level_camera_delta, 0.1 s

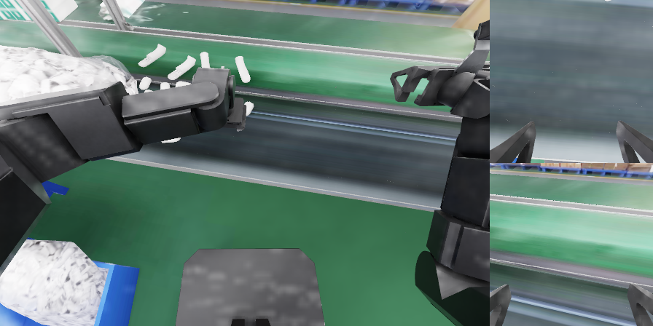R 388 261 374, -3 38 93, 100 -1 3, 99. L -54 396 345, 2 97 24, 100 0 -8, 69. Base. Camera 488, 0 87 50, 100 0 0

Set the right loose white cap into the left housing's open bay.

R500500500500500500500 L500500500500500500501 B506508495
